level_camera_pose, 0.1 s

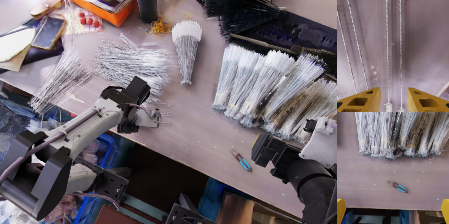R 257 455 22, 20 86 48, 92 0 -38, 94. L -121 761 138, -1 100 -1, 0 -1 -100, 25. Camera 784, 1 97 23, 100 -1 0
R564614255520586548592500462094 L470690285499600499500499400025

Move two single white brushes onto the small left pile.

L470693284499600498500498400025
